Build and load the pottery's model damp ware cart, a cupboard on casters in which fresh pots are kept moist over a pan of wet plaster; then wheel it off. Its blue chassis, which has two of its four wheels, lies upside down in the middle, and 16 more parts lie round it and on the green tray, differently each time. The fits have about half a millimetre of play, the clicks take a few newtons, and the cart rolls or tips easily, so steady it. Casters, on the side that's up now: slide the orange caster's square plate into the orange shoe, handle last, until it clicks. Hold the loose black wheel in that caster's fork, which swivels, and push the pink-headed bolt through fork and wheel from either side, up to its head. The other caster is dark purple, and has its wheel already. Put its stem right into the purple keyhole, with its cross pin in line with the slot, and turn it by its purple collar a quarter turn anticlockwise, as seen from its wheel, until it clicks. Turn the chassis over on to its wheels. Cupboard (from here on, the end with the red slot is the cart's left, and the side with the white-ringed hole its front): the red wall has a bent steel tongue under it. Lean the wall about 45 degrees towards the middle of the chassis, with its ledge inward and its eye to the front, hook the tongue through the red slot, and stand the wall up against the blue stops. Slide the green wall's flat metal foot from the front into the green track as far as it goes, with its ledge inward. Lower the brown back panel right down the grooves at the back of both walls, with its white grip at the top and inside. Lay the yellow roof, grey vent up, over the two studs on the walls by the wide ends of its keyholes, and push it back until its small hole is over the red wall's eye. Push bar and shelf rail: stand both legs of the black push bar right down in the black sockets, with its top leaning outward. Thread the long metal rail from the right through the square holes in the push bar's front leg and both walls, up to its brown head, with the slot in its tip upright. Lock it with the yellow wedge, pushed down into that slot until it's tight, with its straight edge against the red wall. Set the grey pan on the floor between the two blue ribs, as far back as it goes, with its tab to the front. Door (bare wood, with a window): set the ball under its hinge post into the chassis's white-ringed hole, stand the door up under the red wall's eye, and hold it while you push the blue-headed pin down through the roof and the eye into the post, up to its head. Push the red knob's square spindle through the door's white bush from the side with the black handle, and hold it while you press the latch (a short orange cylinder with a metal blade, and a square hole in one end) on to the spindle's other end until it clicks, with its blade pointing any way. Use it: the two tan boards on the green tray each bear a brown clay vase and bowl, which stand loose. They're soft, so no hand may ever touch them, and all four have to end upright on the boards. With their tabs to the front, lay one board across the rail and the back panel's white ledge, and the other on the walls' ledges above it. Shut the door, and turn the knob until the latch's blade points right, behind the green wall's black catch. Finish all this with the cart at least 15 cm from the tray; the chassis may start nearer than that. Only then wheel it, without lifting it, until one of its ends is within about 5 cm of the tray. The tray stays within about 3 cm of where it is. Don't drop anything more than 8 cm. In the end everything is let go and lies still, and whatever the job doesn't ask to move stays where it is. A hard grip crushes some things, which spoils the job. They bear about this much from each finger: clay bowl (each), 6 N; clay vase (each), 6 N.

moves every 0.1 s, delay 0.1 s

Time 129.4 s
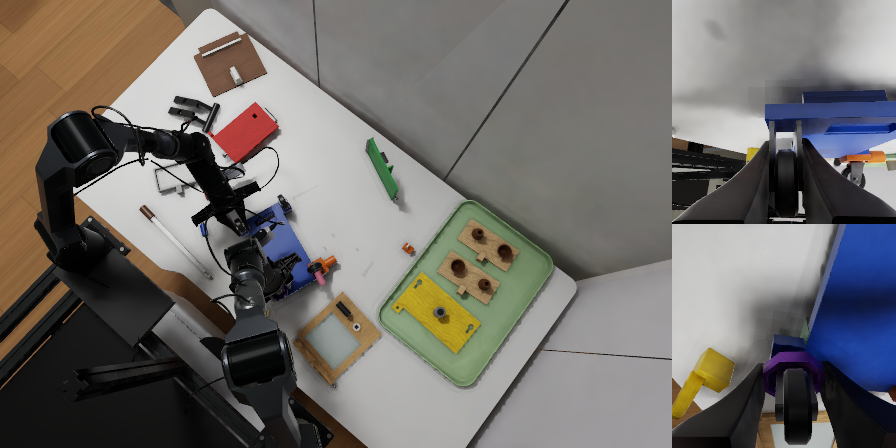C578 R466791273519596481573499569040 L445787308536570438586499550019

R501503498498473499490 L497503501
R501503498499474499490 L498503501
R501503498499474499490 L498503500
R501503498499474499490 L498503501
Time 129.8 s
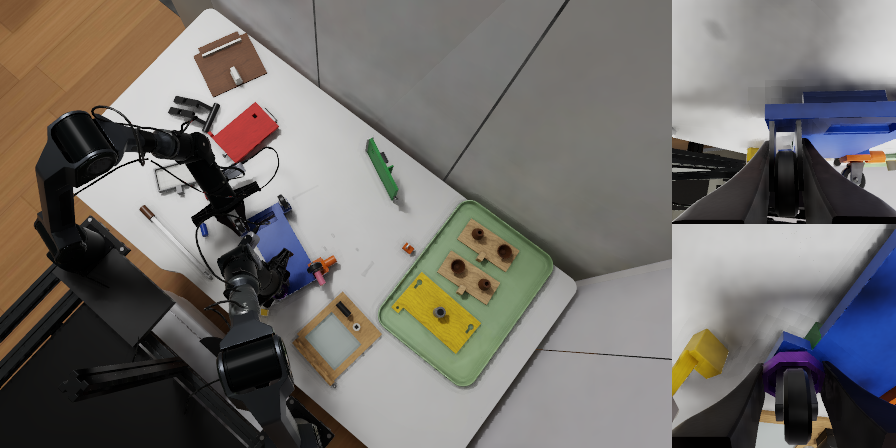C578 R466791273524596487551499586040 L445787308536570438586499550019

R501503498498473499490 L497503501
R501503498498473499490 L498503501
R501503498498474499490 L498503501
R501503498498474499490 L498503501
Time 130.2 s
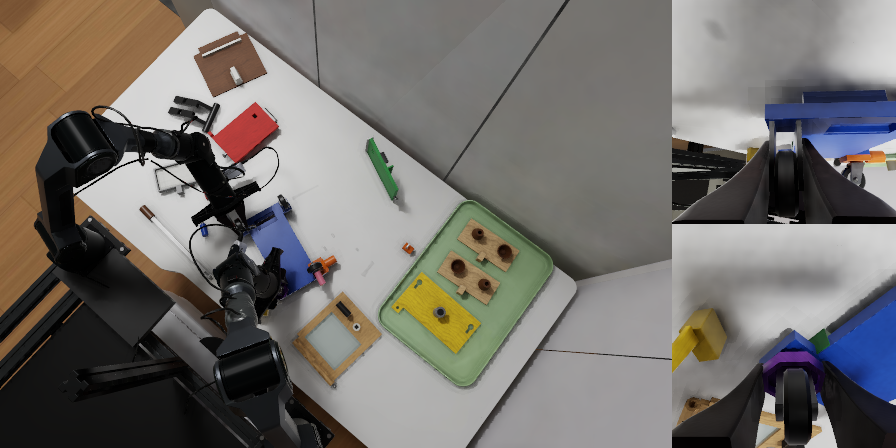C578 R466791273527596494524499597040 L445787308536570438586499550019

R501503498498474499490 L497503500
R501503497499474499490 L497503500
R501503497499474498490 L498503501
R501503498498474498490 L498503501
